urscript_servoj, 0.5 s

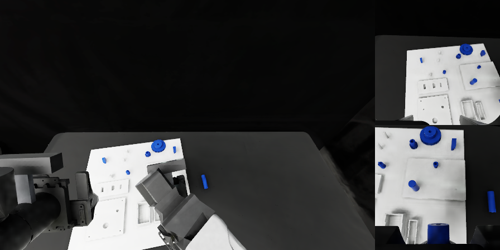R joints 44 114 93 -39 17 27, 356 48 86, 55 12 -83, 21 -98 0, 29. L joints 1 72 72 -43 -1 -1, 333 257 217, 73 2 -68, 3 -100 0, 74. Camera 217 17 621, 65 -3 -76, -2 -100 2
servoj([0.7601, 1.9835, 1.6197, -0.6818, 0.2957, 0.4675]) # right
rq_move(154) # right
servoj([0.0169, 1.2582, 1.2541, -0.7426, -0.0091, -0.0120]) # left
rq_move(0) # left

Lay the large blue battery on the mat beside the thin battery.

servoj([0.6072, 1.8150, 1.3754, -0.5858, 0.2349, 0.3668]) # right
rq_move(255) # right
